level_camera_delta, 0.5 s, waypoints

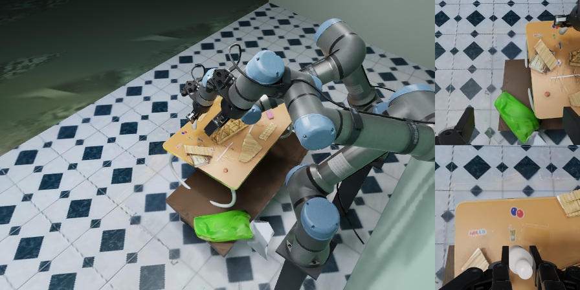R -100 926 1028, -31 90 30, 63 -4 77, 23. L 1 658 701, -37 88 31, 63 -1 78, 88. Camera 1073, 0 73 69, 100 0 0

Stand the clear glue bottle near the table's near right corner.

R691470584500500500477
